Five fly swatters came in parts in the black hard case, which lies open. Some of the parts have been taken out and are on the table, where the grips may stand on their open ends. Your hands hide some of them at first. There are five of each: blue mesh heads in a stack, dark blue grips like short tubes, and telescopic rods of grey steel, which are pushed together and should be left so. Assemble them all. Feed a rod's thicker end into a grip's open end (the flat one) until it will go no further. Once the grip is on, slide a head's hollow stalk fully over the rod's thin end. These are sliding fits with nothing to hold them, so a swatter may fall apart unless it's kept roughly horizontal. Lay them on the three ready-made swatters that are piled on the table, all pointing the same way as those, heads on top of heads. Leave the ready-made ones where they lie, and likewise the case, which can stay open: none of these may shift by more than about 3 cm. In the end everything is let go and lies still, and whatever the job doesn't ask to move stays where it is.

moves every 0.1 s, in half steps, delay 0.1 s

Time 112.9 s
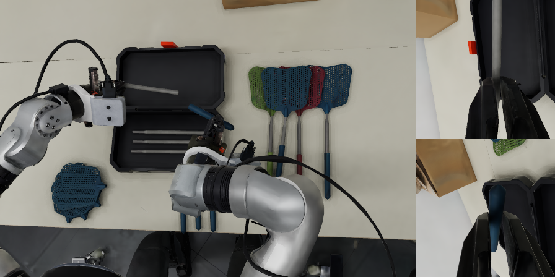C573 R470681306515555582469581451012e500628261 L428677322547573550483563424006e380637258

R497480524513488489490 L510502495
R499482520512494491490 L510504493e498508500
R497486514508496496490 L512504493e498508500
R499486510 L510500495
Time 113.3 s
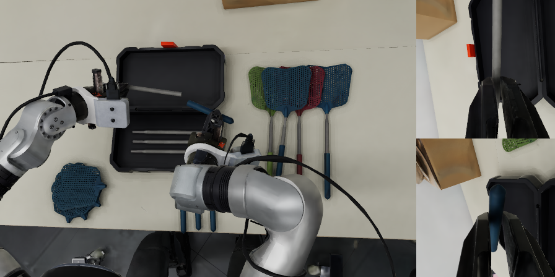C573 R469680308513552585476584452012e500628261 L430678321547573550483562424006e380638258

R499486510 L504500498
R500486508
R500486508
R500488508
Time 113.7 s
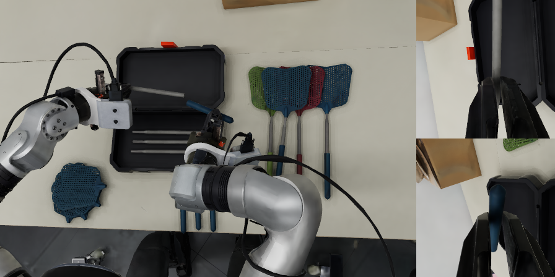C573 R469680308513551585477585452012e499628261 L431678321547573550483563424006e380638258

R500490506
R500494504
hold
hold
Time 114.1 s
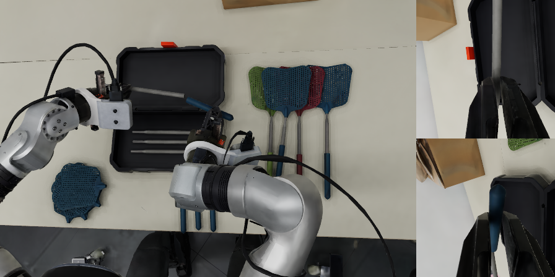C573 R469678309513550586477586454012e499627261 L431678321547573550483563424006e380638258

hold
L504500496
L507502490
L507502490
L508500492
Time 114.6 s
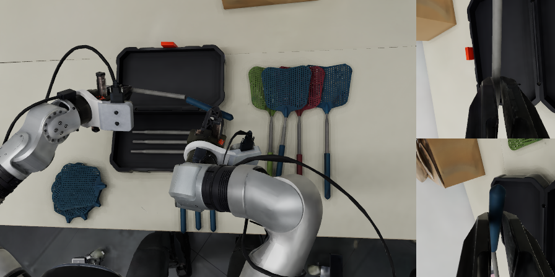C573 R469678309513550586477586454012e499627261 L431678320547573550483563424006e380638258

L508500496
L506498496
L506498496
L508498494
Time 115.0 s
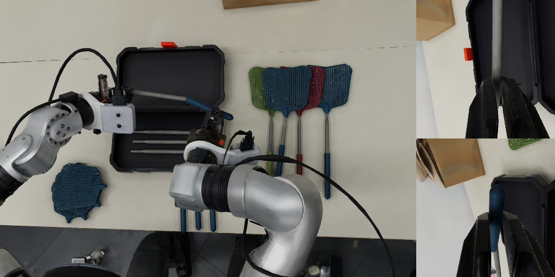C573 R469678309513550586477586454012e499627261 L432679319546573550483563424006e380638258

L506496496
L508496496
L508496496
L510496495
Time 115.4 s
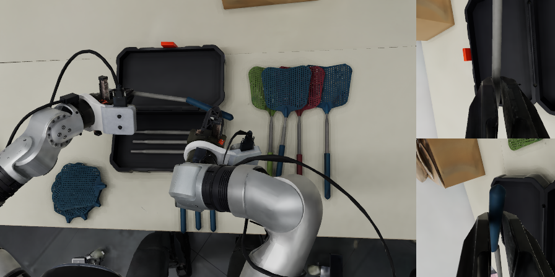C573 R469678309513550586477586454012e499627261 L432679318546573550483563424007e380638258

L512494499502508498494
L512494505502512498494
L519494509502520498494
L521498513500524498494
